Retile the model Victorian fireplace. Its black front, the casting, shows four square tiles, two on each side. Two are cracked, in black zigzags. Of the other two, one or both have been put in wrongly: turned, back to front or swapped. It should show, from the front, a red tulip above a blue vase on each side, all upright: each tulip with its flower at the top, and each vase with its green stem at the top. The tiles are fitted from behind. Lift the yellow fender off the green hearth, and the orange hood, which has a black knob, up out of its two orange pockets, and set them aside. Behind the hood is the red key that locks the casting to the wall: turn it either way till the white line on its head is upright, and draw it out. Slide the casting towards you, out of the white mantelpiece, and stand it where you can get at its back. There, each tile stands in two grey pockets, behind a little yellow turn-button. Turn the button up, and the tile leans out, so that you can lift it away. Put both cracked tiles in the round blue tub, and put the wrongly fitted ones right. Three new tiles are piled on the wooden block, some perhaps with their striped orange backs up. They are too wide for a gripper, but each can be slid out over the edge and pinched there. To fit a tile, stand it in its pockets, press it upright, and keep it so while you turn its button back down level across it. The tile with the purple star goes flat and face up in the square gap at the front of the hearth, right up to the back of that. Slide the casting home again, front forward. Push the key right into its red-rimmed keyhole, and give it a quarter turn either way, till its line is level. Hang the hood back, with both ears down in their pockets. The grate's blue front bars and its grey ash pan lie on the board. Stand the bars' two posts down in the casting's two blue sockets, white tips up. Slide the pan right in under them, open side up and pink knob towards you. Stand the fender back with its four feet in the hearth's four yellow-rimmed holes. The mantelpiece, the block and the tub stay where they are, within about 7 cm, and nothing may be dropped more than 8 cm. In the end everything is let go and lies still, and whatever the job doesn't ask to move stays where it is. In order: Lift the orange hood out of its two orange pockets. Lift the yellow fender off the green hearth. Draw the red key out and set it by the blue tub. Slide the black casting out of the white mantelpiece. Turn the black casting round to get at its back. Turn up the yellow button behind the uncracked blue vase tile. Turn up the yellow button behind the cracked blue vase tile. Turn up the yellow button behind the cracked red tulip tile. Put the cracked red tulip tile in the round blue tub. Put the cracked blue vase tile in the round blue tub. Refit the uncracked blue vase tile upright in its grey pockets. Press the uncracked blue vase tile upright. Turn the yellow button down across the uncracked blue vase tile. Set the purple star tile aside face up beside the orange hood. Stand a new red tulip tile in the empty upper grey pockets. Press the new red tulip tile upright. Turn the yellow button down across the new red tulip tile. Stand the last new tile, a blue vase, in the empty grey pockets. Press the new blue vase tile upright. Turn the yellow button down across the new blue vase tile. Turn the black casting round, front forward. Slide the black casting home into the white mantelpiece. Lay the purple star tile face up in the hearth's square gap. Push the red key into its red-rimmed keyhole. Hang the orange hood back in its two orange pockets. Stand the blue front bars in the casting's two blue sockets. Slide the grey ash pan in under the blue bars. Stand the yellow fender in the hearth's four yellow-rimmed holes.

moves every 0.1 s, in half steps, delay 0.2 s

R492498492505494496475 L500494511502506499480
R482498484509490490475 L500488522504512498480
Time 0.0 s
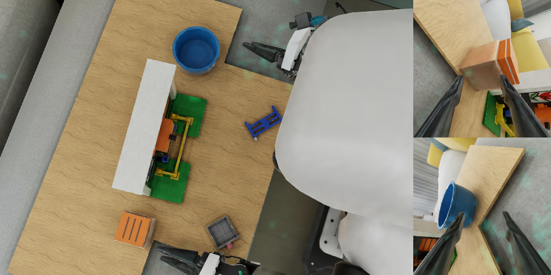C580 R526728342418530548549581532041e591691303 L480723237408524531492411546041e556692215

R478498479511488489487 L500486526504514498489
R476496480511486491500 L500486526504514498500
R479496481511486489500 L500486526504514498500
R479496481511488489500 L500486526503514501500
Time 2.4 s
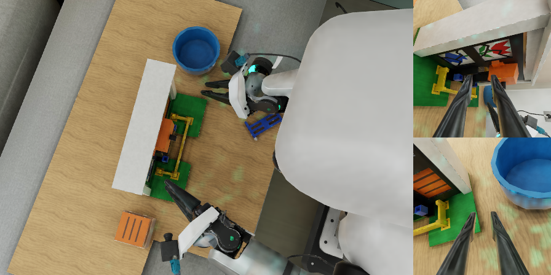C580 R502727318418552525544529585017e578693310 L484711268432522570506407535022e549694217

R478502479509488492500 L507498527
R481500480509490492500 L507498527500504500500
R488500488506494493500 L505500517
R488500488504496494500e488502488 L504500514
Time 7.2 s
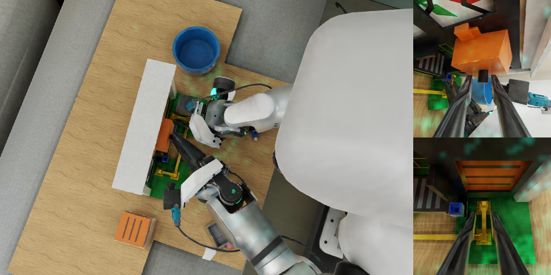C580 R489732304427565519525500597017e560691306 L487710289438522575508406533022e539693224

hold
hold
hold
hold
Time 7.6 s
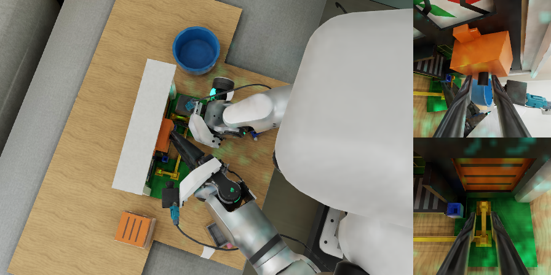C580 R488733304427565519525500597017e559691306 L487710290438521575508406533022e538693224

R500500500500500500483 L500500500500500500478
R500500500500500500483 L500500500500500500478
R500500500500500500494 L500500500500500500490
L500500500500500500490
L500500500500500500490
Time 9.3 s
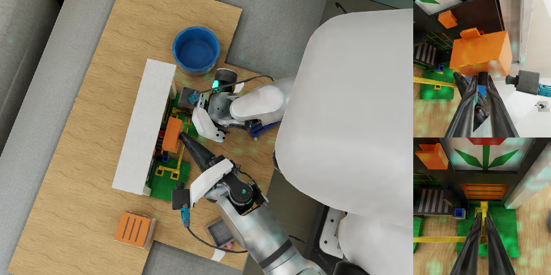C580 R489724306424563517522500598003e564691310 L492705289438521576508406532010e542694221

R511476506 L508476488e497498482
R511476506501496502497e518504501 L506474489e495498483
R510476509502494504497e519504499 L504474490
R510476509 L504474490
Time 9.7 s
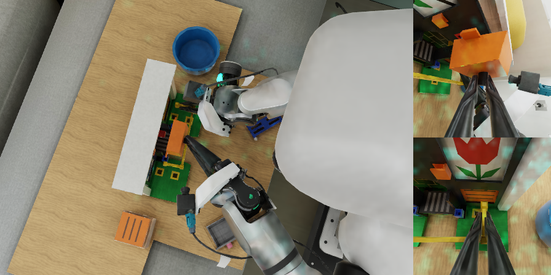C580 R491718307422561516519499598003e566692313 L494701287438521575508406533010e543694218

R509476507503498501497 L504476490
R509476507503496503497 L503476488
R512478508 L501476487
R512476508502496504497 L497476488
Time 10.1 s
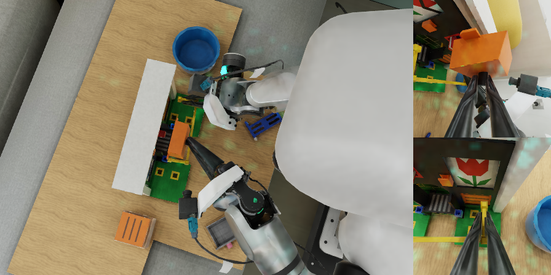C580 R493713308420559514516499599003e569692314 L495695285438521576508406533010e543693216

R509476507 L495476487
R509478507501496502497e512500502 L491476489
R509476507502496504497 L486476488
R509476507 L485478489
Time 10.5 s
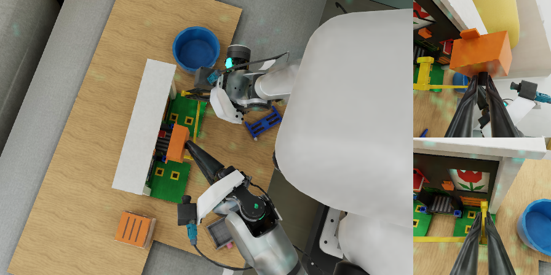C580 R495708310419557512513498599004e571691316 L494690282438521576508406533010e542693214

R509474507501498502497 L482480488
R508474508502496504497 L478482490
R508476508 L475486491
R506476508503498501497 L472492495
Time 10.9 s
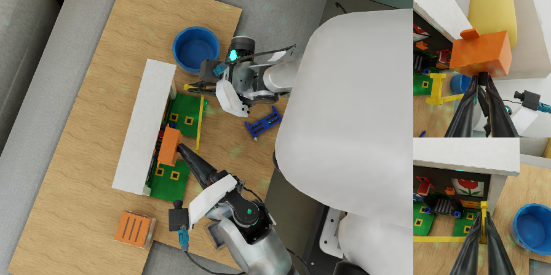C580 R496702311417555511511497599004e573691318 L491686280438521576508406533010e539693214

R504474509 L472498495
R499472509 L472500496
R498472510501498502497 L471502499
R493474509500500500497 L471504499
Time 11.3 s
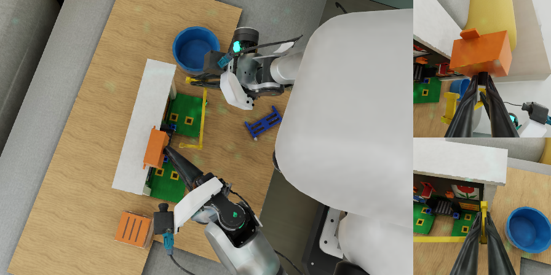C580 R497697313417554510510497599004e573690320 L486685279438521576508406533010e535692214

R489476511 L471504497
R484478509497504499497 L471506497
R480482509497504497497 L471506499
R477488508498506494497 L480514500
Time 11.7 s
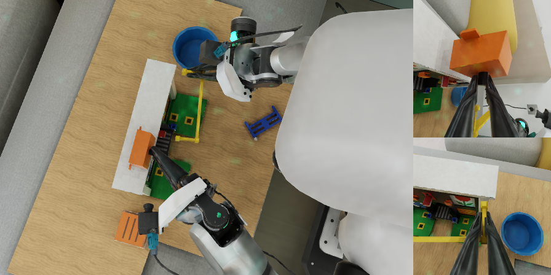C580 R495692315417555511511497599004e569689322 L480686279438521576508406533010e532691215

R477492508498508494497 L488520498
R484496504 L496514500
R486498504498504496497 L500506500
R484498504498504494497
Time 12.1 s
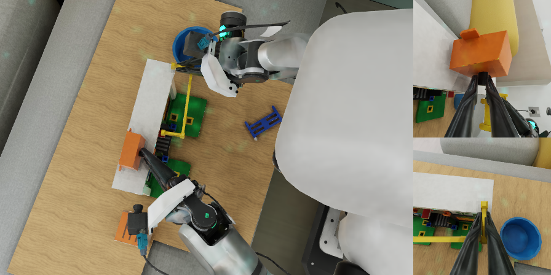C580 R491690316419557513514498599004e564688321 L476689279438521575508406532010e530691216

R482496503498504496497
R484498504498506496497
R486498504498506496497
R486498504498504496497
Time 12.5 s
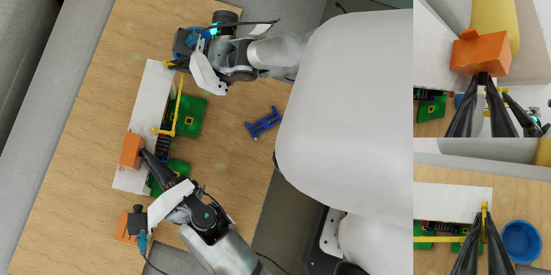C580 R488689317421560515518499598004e559687321 L476689279438521575508406533010e530691216

R488498503
R490498502498502496497
R492500501
R492498501499504498497
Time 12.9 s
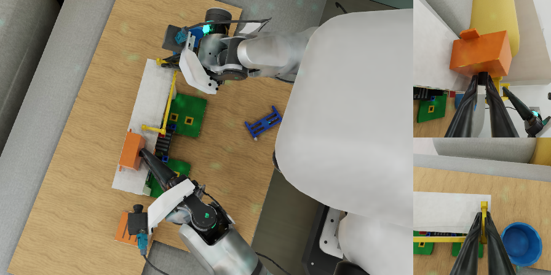C580 R485689318423562516520500598004e556686320 L476689279438521575508406533010e531691216

R492500501
R492500501499502498497
R494500500
R494498502499502498497
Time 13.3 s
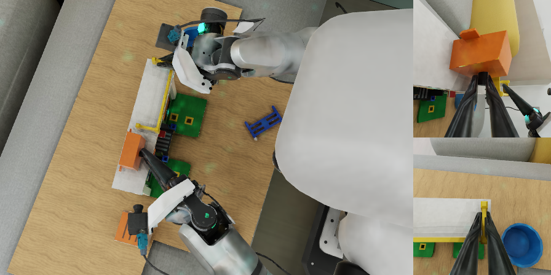C580 R483689318425563517522500597004e554685320 L476689279438521575508406533010e531691216

hold
R500502500
R500506500
R498508501
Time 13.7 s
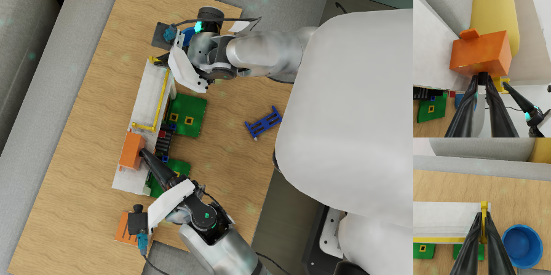C580 R482689319425564518523500597004e553684320 L476689279438521575508406533010e531691216

R498508501
R500508500
R500508500499500498497
R499508498
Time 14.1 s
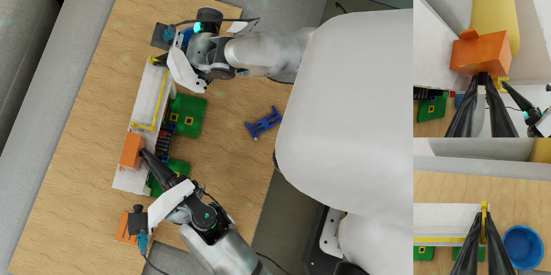C580 R482689319425564518524500597004e553684319 L476689279438521575508406533010e531691216

R499506498
R500506500499502498497
R500506500
hold
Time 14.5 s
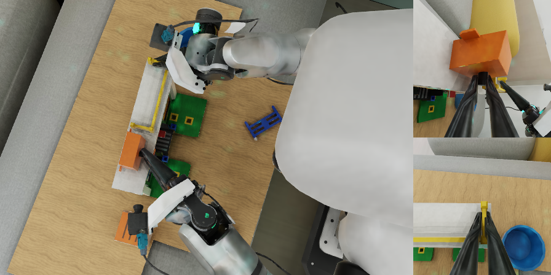C580 R481691319426564518524501597004e553685319 L476689279438521575508406533010e531691216

hold
hold
R500500500502500499518 L500500500500502500514
R500500500500500500518 L500500500500502500513
R500500500500500500513 L499498498500500500509
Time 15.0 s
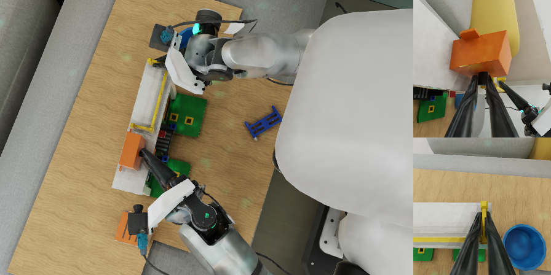C580 R481691319426565518524500597005e552685319 L476689279438521576508406533011e531691216

hold
hold
hold
hold
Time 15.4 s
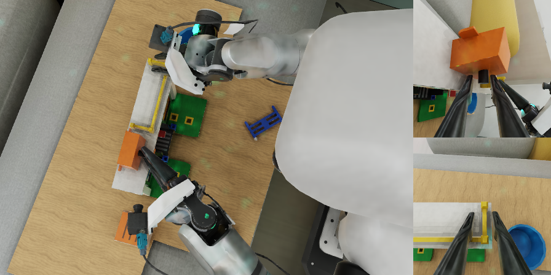C580 R481691319426565518524500597020e552685319 L476689279438521576508406533021e531691216

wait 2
R504490498 L506498493
R506478498 L512496486
R505470496501496502500 L515498483499500503500
R504472494503492501500 L515498485496498506500
R502474490504486500500 L516502491488496514500
R503476486504484500500 L518506497480498519500
